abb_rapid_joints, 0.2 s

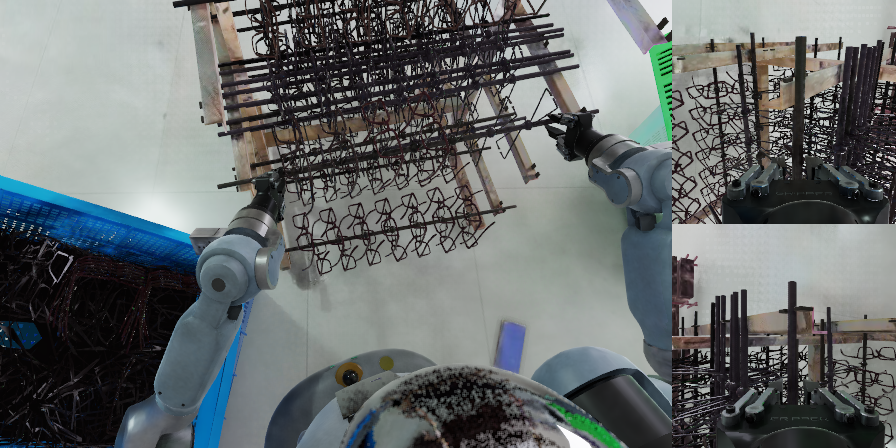R joints -80 46 75 117 141 1 64, 450 -565 687, 79 -20 -59, -58 8 -81, 22. L joints 30 -68 4 -124 -120 -31 -74, 526 2 684, 72 -39 -57, 58 -9 81, 23. Camera 122 37 1389, 35 -13 -93, -35 -94 0
T_ROB_R: MoveAbsJ [-80.2,45.9,75.2,116.5,141.2,0.7,64.3], vmax, fine, tool0;
T_ROB_R: g_MoveTo 22.2;
T_ROB_L: MoveAbsJ [30.4,-67.7,3.7,-123.6,-119.5,-30.7,-73.7], vmax, fine, tool0;
T_ROB_L: g_MoveTo 23.2;

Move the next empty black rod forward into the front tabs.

T_ROB_R: MoveAbsJ [-80.5,46.3,75.5,116.6,141.0,0.5,64.0], vmax, fine, tool0;
T_ROB_R: g_MoveTo 26.3;
T_ROB_L: MoveAbsJ [30.8,-67.5,3.6,-123.8,-119.2,-30.7,-73.2], vmax, fine, tool0;
T_ROB_L: g_MoveTo 26.4;
